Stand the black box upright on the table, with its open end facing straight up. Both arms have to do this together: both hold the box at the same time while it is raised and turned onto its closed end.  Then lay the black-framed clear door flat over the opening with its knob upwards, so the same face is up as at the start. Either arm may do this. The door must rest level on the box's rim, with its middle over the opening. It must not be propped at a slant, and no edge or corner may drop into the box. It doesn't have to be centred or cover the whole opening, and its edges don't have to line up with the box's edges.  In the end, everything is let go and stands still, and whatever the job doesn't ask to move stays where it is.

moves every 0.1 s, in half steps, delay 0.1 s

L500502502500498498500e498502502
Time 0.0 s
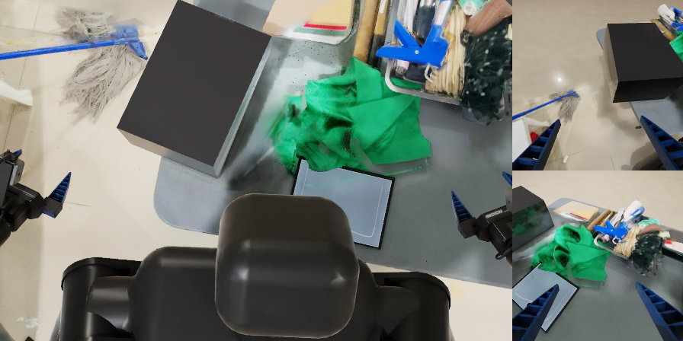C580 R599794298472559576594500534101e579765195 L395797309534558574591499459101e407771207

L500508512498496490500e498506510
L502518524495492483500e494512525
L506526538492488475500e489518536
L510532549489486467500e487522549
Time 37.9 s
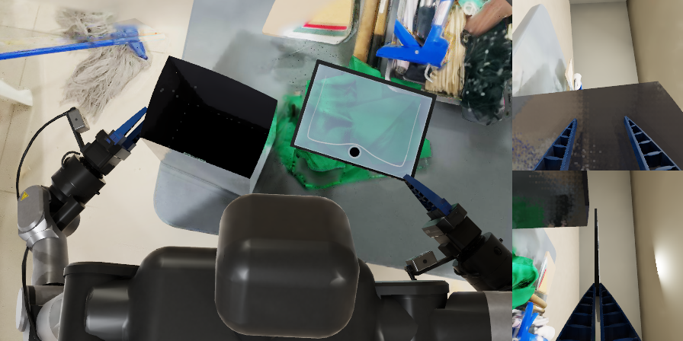C580 R561776299433500574500400500004e617714240 L440818340569494572497400494059e408784242

hold
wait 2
R486502504498496502497e500506502
R450508516499484508497e502526510
R403510529500468514497e502552526
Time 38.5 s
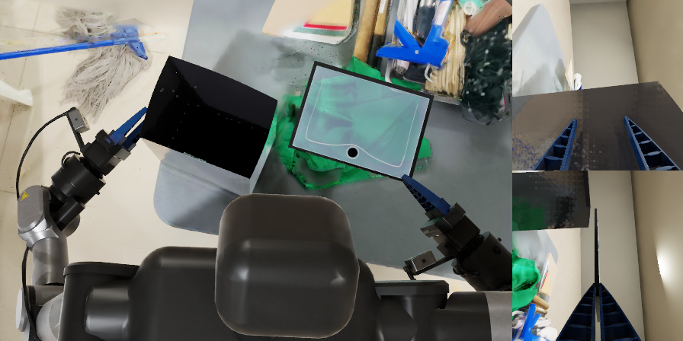C580 R556778300429499570503400502004e617717243 L440818340569494572497400494059e408784242

R367510543500454514497e497568545
R346506550504448510497e490574566
R339496557508448501498e481570584
R343490557509452495498e470556592
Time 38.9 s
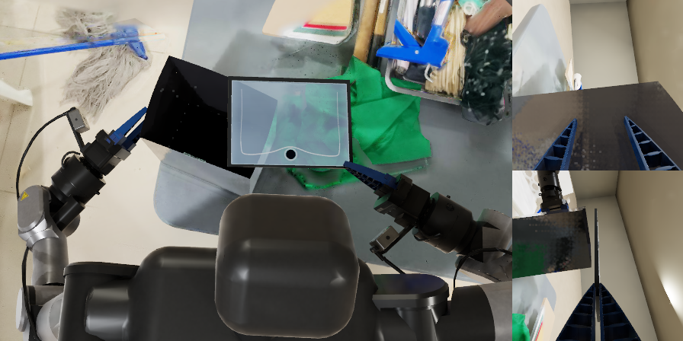C580 R526781308409496541507400506004e615729253 L440818340569494572497400494059e408784242

R361484554513460490498e463540591
R389482543513470490498e466524578
R434482528509484493498e477510548
R474490514506494497498e491502520
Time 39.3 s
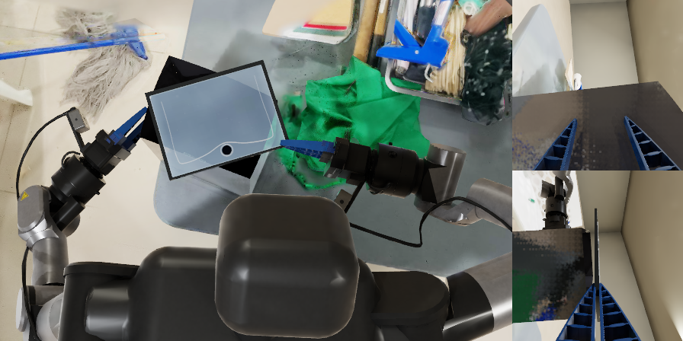C580 R504779317402500521500400501004e610736267 L440818340569494572497400494059e408784242

R495496505
R498500502
hold
hold
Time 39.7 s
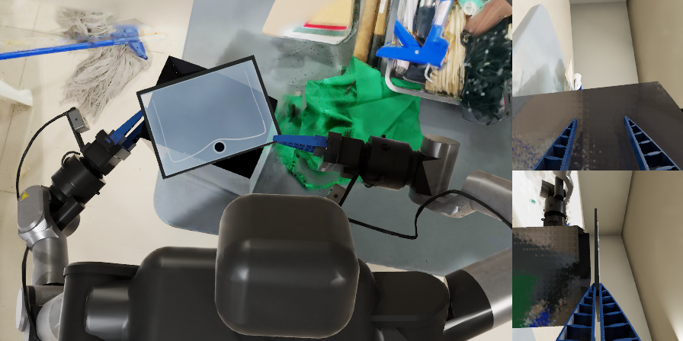C580 R503778317402500520500400500004e609736269 L440818340569494572497400494059e408784242

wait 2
R500506500
R500510500
R500510500
R500510500
R500508500
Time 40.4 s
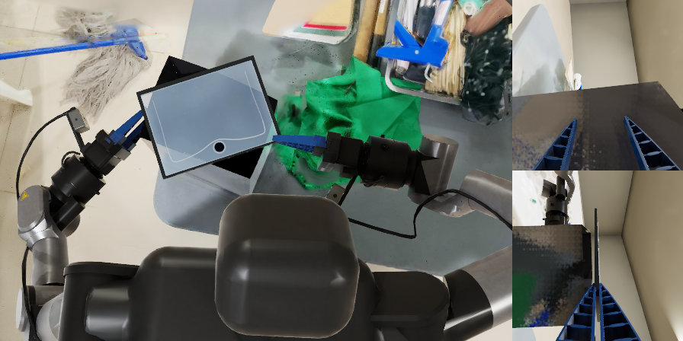C580 R503780318402500520500400499004e608737269 L440818340569494572497400494059e408784242

R500508500
R500508500
R500508500
R500508500
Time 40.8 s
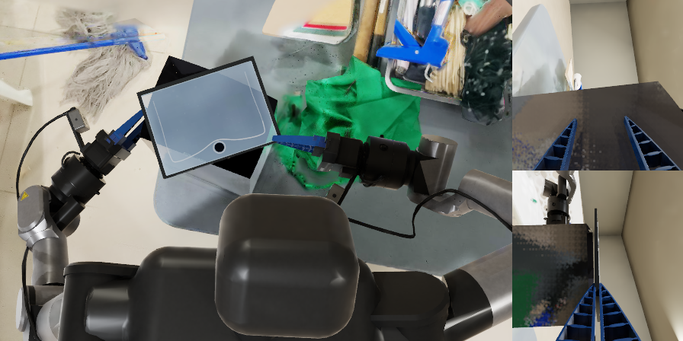C580 R503781318402500520500400499004e608738270 L440818340569494572497400494059e408784242

R500508500
R502508500
R502508500
R500508500
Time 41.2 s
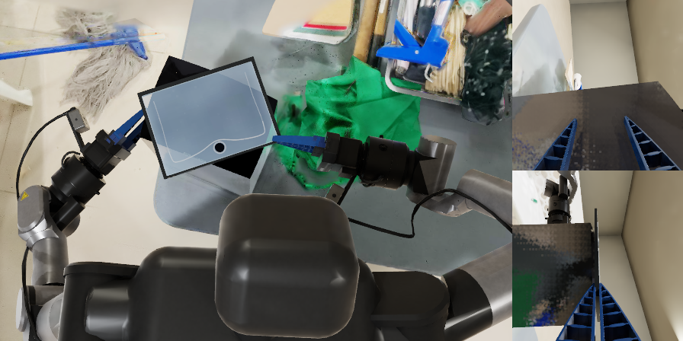C580 R503783318402500520500400499004e607739270 L440818340569494572497400494059e408784242

R500508498
R500508498
R500504500
hold
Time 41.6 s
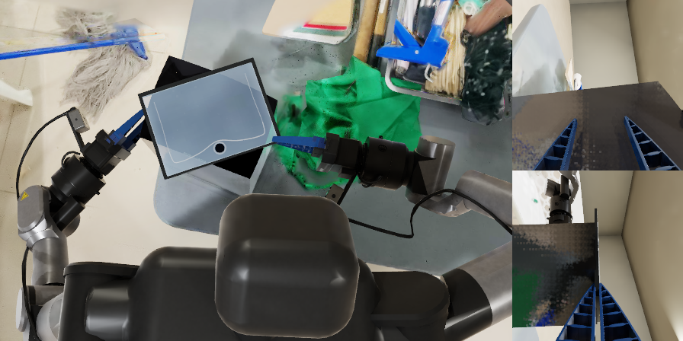C580 R503784318402500520500400499004e607740270 L440818340569494572497400494059e408784242

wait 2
R502502500498500500516
R502502500498500500516
R500502500500500500511
hold
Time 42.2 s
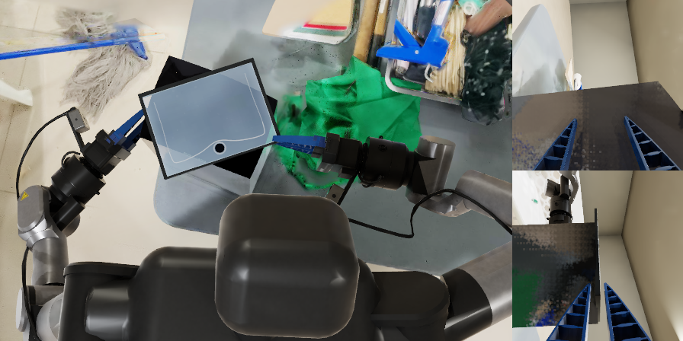C580 R503784318402500520500400500018e607740270 L440818340569494572497400494059e408784242

hold
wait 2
R512498496500500500528
R523498494500500500528
R527500494500502498516
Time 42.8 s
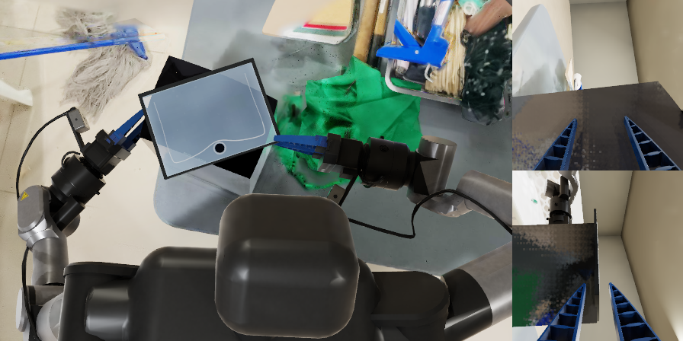C580 R505783317402499520501400499043e608739269 L440818340569494572497400494059e408784242

R526500496
R521498495
R516498496
R517494495498500500515
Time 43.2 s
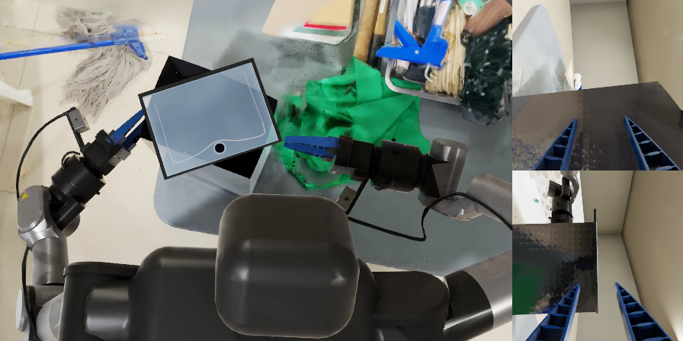C580 R509783317402500520500400499046e609736267 L440818340569494572497400494059e408784242

R521486495498500500515
R517486495500500500508
R512480496500500500511
R508472497500500500511
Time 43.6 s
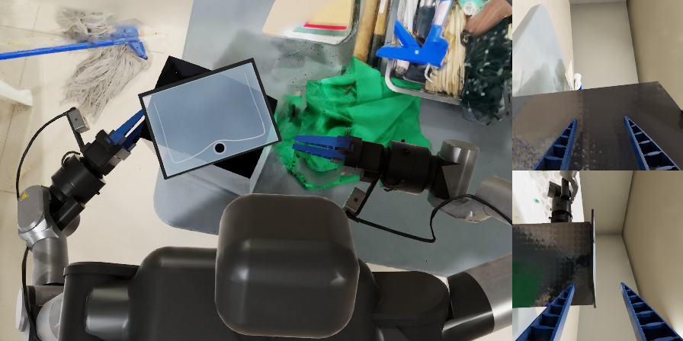C580 R513781316402500521500400500064e611733266 L440818340569494572497400494059e408784242

R508468499500500500506
R504476499
R500488502
R498496500
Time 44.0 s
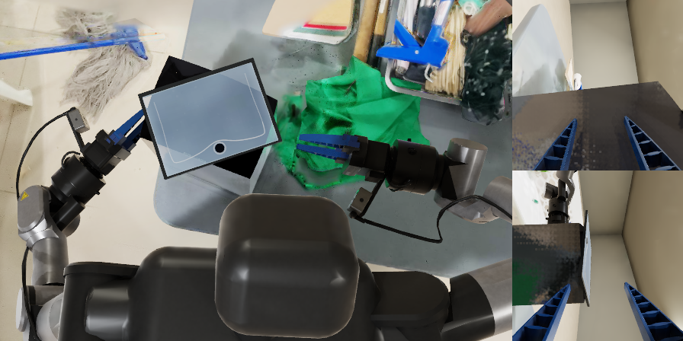C580 R514777315402500521500400500070e612730264 L440818340569494572497400494059e408784242

R500496502
hold
hold
hold
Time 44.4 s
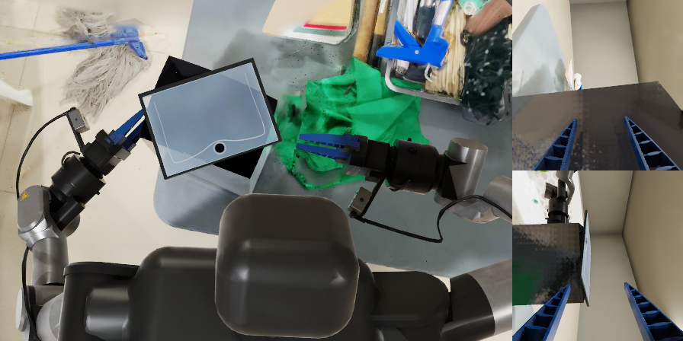C580 R514776316402500521500400500070e612730264 L440818340569494572497400494059e408784242

hold
hold
hold
hold
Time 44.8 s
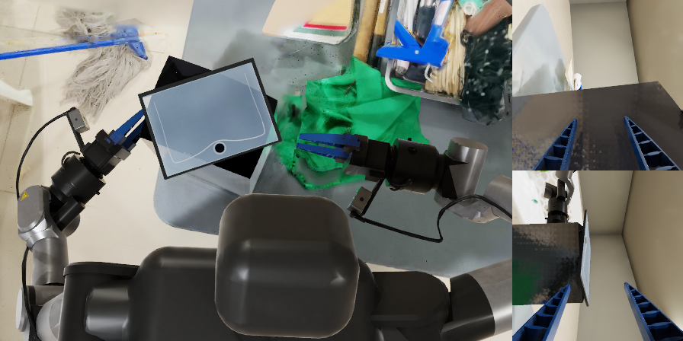C580 R514776316402500521500400500070e612730264 L440818340569494572497400494059e408784242

hold
hold
hold
hold
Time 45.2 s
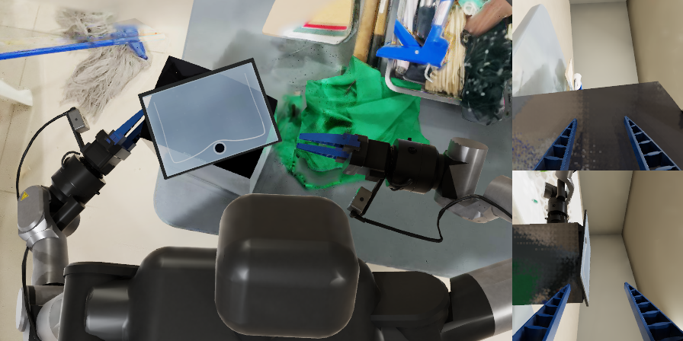C580 R514776316402500521500400500070e612730264 L440818340569494572497400494059e408784242

done
